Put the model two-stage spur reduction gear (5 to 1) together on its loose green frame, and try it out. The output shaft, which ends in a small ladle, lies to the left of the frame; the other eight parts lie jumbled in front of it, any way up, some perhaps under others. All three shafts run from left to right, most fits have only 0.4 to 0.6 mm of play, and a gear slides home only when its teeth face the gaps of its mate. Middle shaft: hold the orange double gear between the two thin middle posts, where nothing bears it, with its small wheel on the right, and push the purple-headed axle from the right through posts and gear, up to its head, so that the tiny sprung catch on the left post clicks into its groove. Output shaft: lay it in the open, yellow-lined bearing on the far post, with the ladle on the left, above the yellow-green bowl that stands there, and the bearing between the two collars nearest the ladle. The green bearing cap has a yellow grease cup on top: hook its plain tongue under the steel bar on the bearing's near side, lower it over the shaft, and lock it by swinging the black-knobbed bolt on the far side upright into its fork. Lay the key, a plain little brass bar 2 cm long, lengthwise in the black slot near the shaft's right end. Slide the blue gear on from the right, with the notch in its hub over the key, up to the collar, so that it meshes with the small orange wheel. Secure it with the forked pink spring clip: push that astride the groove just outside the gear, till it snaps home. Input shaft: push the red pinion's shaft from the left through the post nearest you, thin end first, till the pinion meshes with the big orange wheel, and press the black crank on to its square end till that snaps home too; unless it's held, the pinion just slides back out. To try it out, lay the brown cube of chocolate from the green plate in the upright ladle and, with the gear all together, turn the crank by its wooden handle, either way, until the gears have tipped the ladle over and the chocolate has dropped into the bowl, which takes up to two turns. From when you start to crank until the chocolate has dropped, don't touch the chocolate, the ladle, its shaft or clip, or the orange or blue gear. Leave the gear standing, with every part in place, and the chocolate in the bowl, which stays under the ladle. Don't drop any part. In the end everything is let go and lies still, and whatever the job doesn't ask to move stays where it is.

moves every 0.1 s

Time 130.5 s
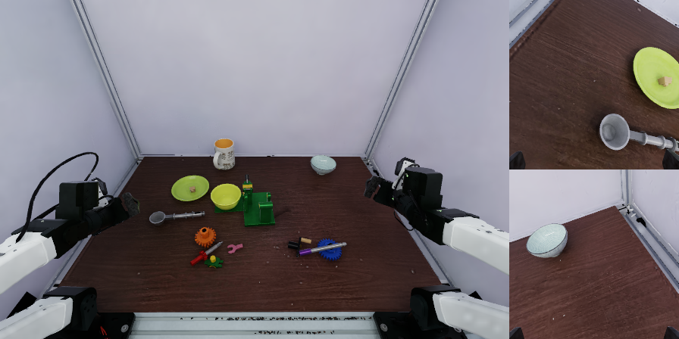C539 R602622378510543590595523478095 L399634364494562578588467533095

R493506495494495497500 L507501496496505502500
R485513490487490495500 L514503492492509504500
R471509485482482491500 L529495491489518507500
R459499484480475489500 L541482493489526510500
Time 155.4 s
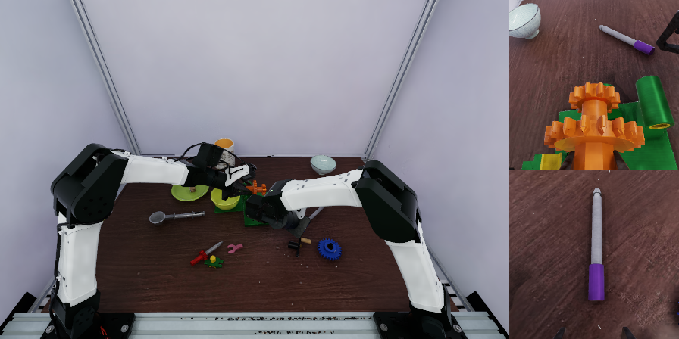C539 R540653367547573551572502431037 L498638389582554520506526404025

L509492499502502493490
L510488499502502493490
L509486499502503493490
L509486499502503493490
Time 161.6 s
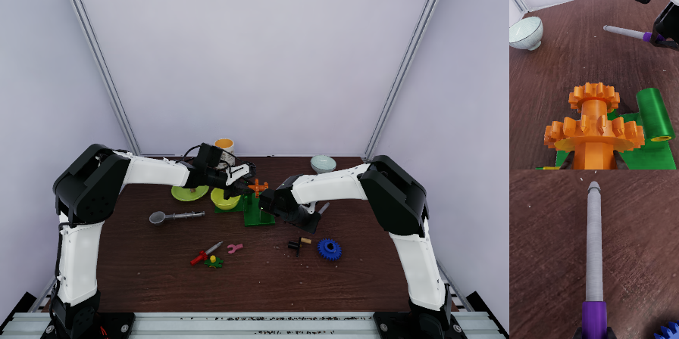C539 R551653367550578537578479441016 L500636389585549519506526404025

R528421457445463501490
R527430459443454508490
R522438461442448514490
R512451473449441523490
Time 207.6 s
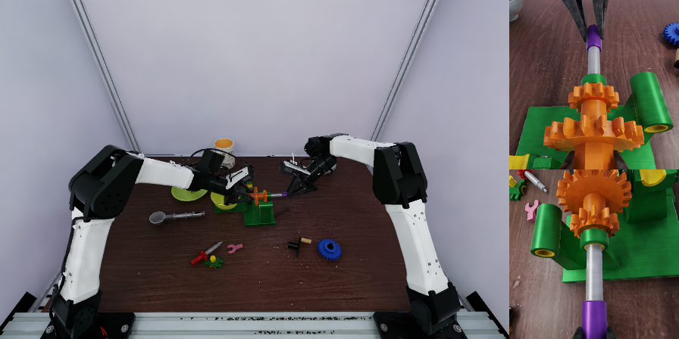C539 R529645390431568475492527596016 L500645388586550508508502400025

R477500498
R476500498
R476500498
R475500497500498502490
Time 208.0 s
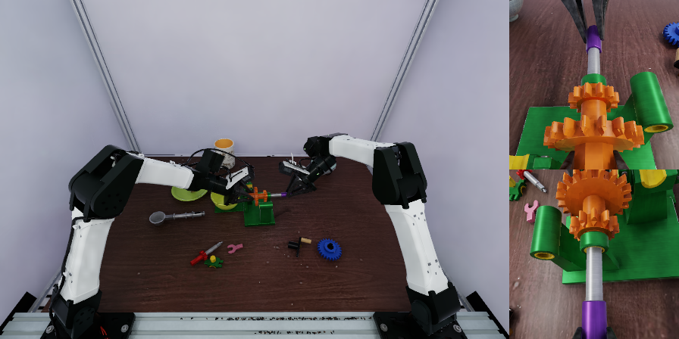C539 R529645390432569475492526596016 L500645388586550508508502400025

R475500497
R475500498
R476500498
R476500497
R476500497
R476500497
R476500497
R476500498
R476500498
R476500498
R476500498
R476500497
R476500497
R476500498
R476500498
R476500498500498503490
R476500498500498503490
R500500500500500500490
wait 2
R498500500
R500500500
R501500500
R504500500
R506500501
R509500501
R512500501
R514500501500499501490
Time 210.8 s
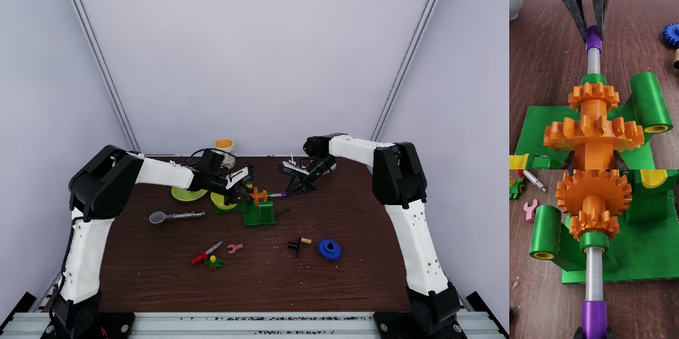C539 R529645390432569475491526596015 L500645388586550508509501400025

R515500500
R518500500
R519500500
R519500500
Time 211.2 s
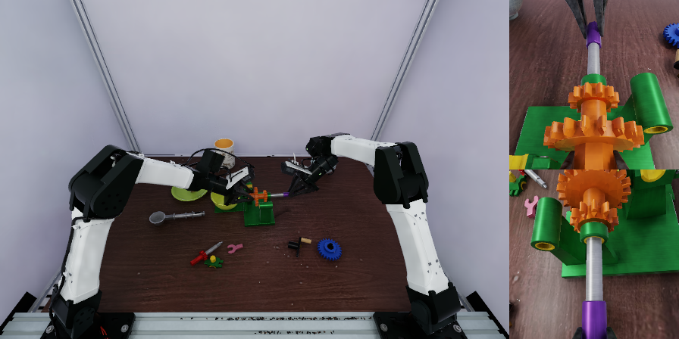C539 R531645391432569475491525596015 L500645388586550508509501400025

R518500500
R518500500
R518500500
R519500500
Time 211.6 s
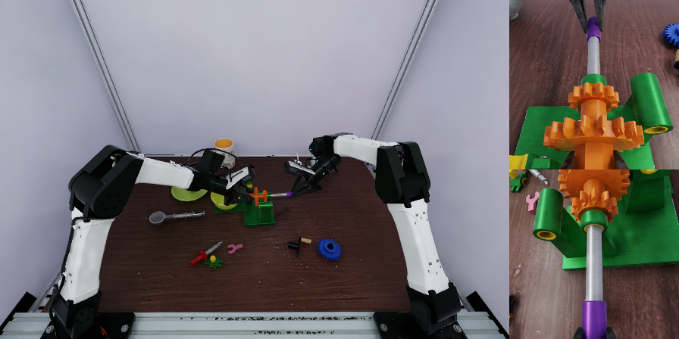C539 R534645391432569475491525596016 L500645388586550508509501400025

R519500500
R519500500500499501490
R519500500
R518500500
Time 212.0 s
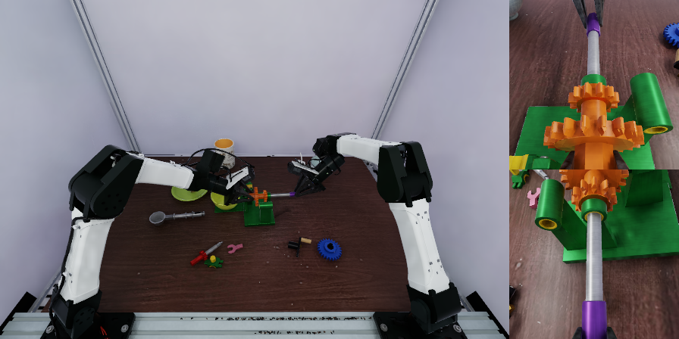C539 R537645391431568475490525596016 L500645388586550508509501400025

R518500500
R516500500
R514500501
R512500500
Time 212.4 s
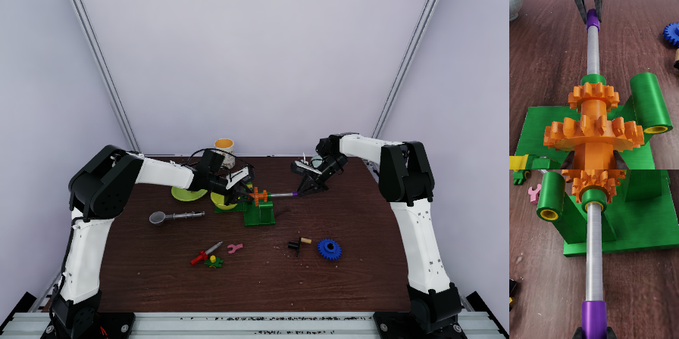C539 R539645391431568475490525596016 L500645388586550508509501400025

R510500500
R509500500
R508500500
R508500500
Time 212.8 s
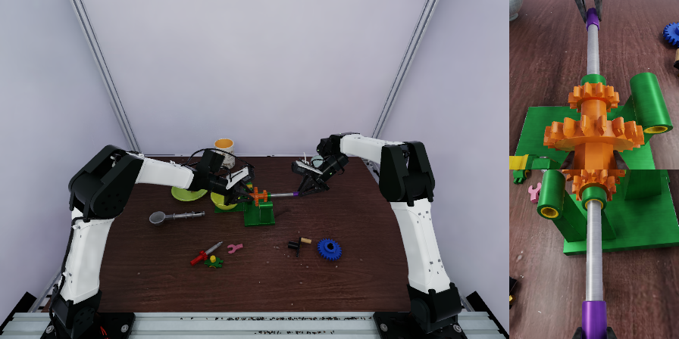C539 R540645391431568475490525596016 L500645388586550508508501400025

R507500500
R504500500
R501500499
hold
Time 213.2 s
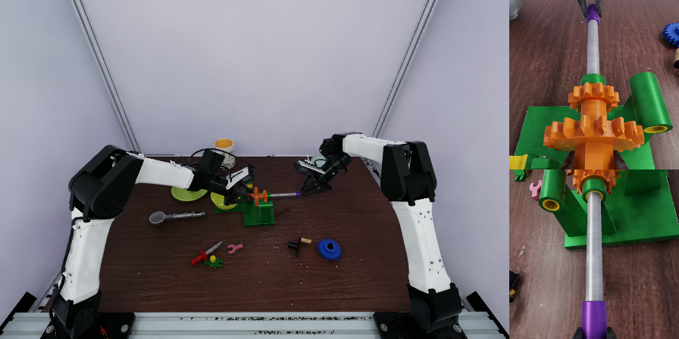C539 R542645392431568475490525596016 L500645387586550508508501400025

R498500500
hold
hold
hold
hold
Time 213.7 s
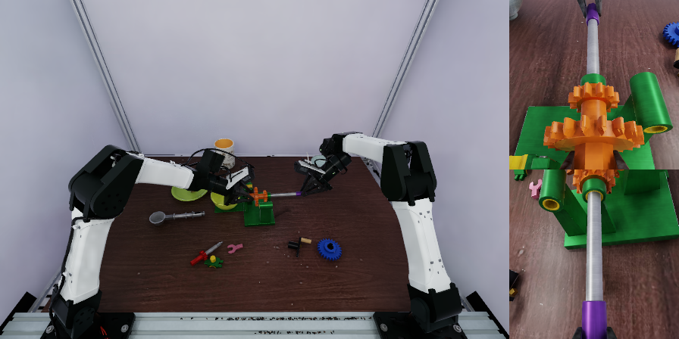C539 R542645392432569475490525596016 L500645387586550508508501400025

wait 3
R500501500
R502501500
R502501500
R502501499
R502501499
R502501499
R501501499
R501501499
R501501499
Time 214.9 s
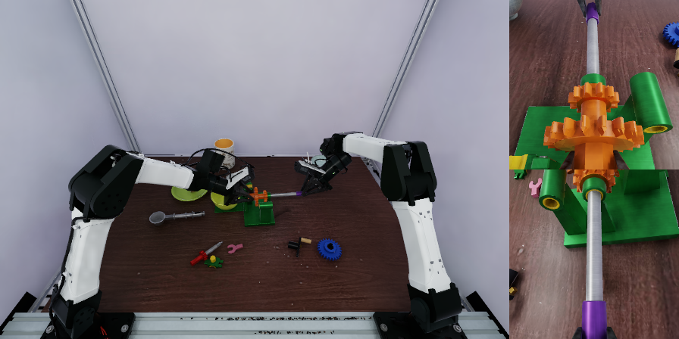C539 R543645392432569475490525596016 L500645387586550508508501400025

hold
R500501498
hold
R499501498
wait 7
R499501499
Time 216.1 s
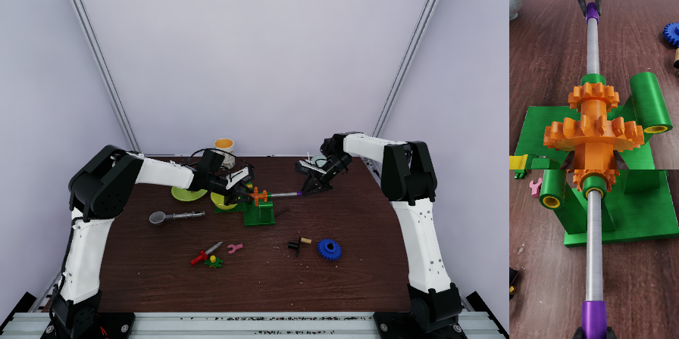C539 R543645392431568475490525596016 L500645387586550508508501400025

R498500499
R496500500
R494500500
R493500501
R491499502
R490499502
R488499503
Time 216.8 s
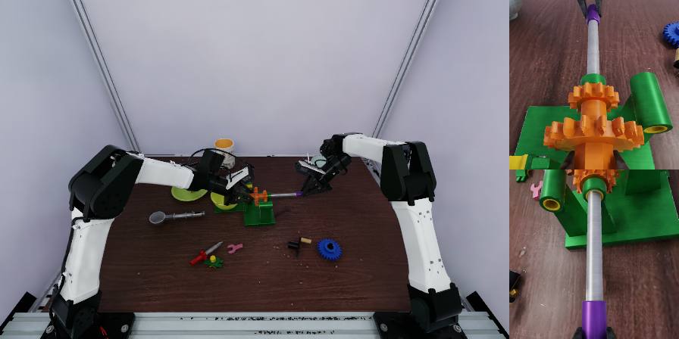C539 R542646391431567474490527596016 L500645387586550508508501400025

R488498504
R487498505
R487497505
R488496505503499500490
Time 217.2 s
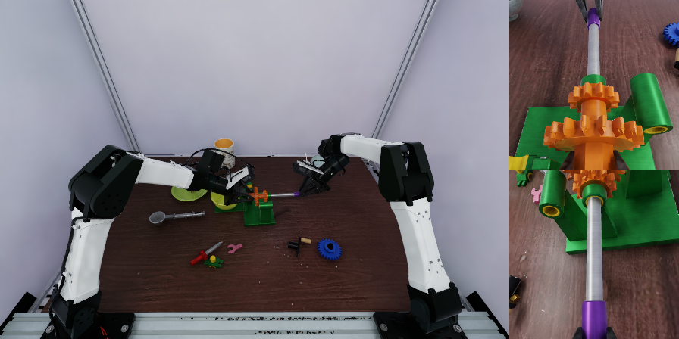C539 R540646391430567473490528596016 L500645388586550508508501400025

R490495505503499500490
R491494505503499500490
R492493504504499500490
R493492503504499500490
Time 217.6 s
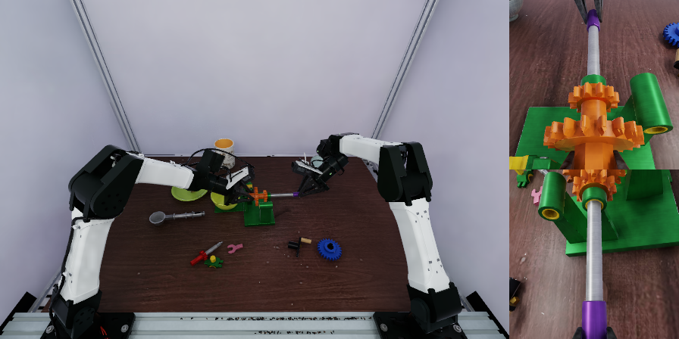C539 R540646391430567473490528595016 L500645388586550508508501400025

R493492501504499500490
R493492500504499500490
R494493498504499500490
R494494497504499500490
R495494496505499499490
R496495495505499498490
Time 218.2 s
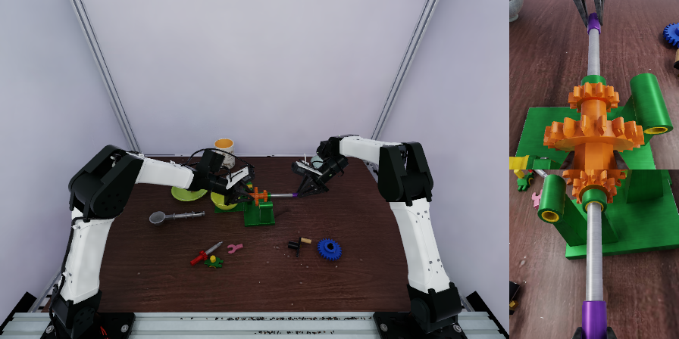C539 R539646391429565474490528595016 L500644388586550508508501400025

R497496495504499497490
R497498496504498497490
R497499497503498497490
R497500498503498497490
R497501499502498497490
R497501500502498496490
R497501502502498496490
R498500504502498496490
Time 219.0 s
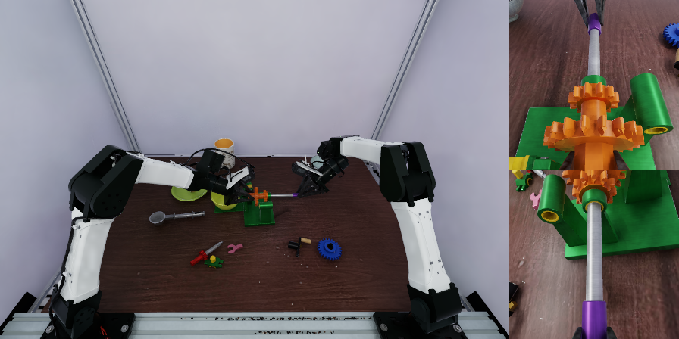C539 R539646391428565474491528596016 L500644388586550508508502400025

R497499505502498497490
R497497506503498497490
R497496507504498497490
R497494507505498497490
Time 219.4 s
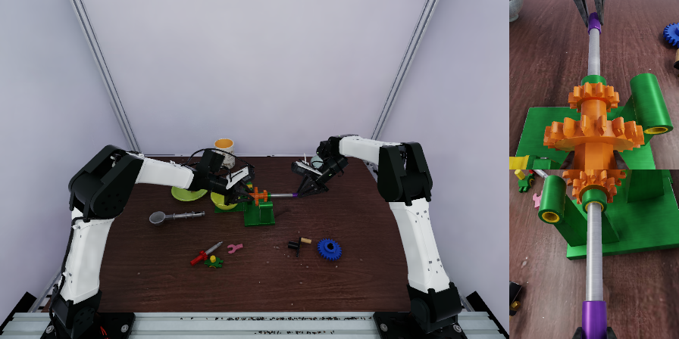C539 R539646391429565473491530595016 L500644388586550508508501400025

R497493507506498498490
R497492506506498498490
R496491505507498498490
R496490504507498498490
R496491503507498498490
R496492502507498498490
R496493502507498498490
R497495502507498498490
